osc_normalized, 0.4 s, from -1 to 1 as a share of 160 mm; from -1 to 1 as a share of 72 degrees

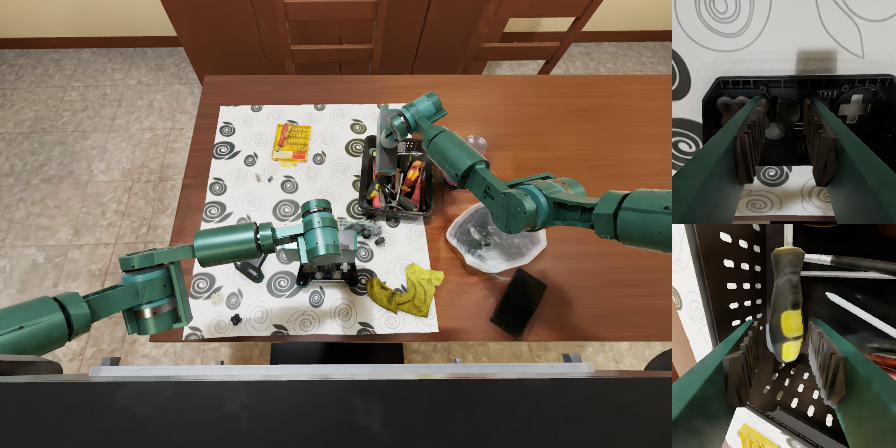R 625 -132 38, 46 -4 -89, -89 4 -46, 33. L 297 35 32, 0 0 -100, -3 -100 0, 26. Base. Head 0 66. Camera 64 3 800, 40 0 -92, -1 -100 0

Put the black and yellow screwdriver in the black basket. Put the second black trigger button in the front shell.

[-0.062, -0.042, 0.177, -0.005, -0.004, -0.006, 0.19, -0.016, 0.031, 0.259, -0.002, -0.002, -0.002, 0.35, 0.000, 0.000, 0.000, 0.000, 0.000]
